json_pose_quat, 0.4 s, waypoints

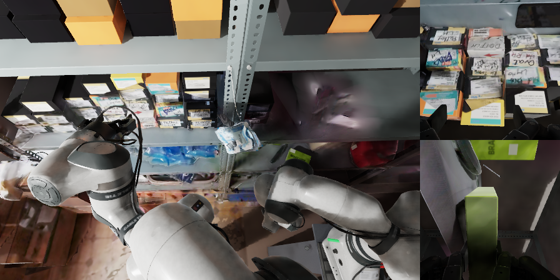R 372 -264 35, 85 -53 0, 0 0 100, 37. L 353 512 642, 83 -2 -56, 1 100 -2, 89. Camera -40 216 1252, 45 0 -89, 0 -100 0
{"right": {"position": [0.372, -0.264, 0.035], "rotation": [0.618, 0.620, 0.343, 0.340], "gripper": 0.037}, "left": {"position": [0.353, 0.512, 0.642], "rotation": [0.467, 0.000, 0.884, -0.013], "gripper": 0.089}}

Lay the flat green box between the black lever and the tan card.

{"right": {"position": [0.377, -0.291, 0.034], "rotation": [0.619, 0.619, 0.343, 0.341], "gripper": 0.000}}
